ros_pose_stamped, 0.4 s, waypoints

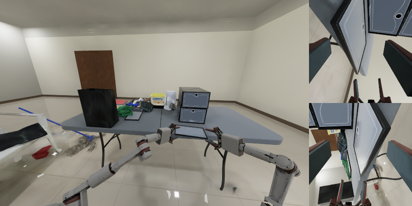R 667 -338 45, 89 39 -26, -25 -8 -97, 70. L 705 -153 38, 65 -72 -26, 19 -17 97, 65. Base. Camera 98 1 428, 96 1 -28, 2 -100 1
right_pose: {position: {x: 0.6665, y: -0.3382, z: 0.0445}, orientation: {x: -0.659, y: 0.442, z: -0.328, w: 0.513}}
right_gripper: {position: 0.0696}
left_pose: {position: {x: 0.7046, y: -0.1533, z: 0.0378}, orientation: {x: 0.736, y: 0.295, z: 0.211, w: 0.572}}
left_gripper: {position: 0.0655}
base: {forward: 0.0000, left: 0.0000, turn_left: 0.000}

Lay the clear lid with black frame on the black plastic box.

right_pose: {position: {x: 0.6656, y: -0.3353, z: 0.0302}, orientation: {x: -0.634, y: 0.398, z: -0.353, w: 0.561}}
right_gripper: {position: 0.0606}
left_pose: {position: {x: 0.7015, y: -0.1553, z: 0.0268}, orientation: {x: 0.705, y: 0.257, z: 0.217, w: 0.625}}
left_gripper: {position: 0.0610}
base: {forward: -0.0001, left: 0.0000, turn_left: 0.000}
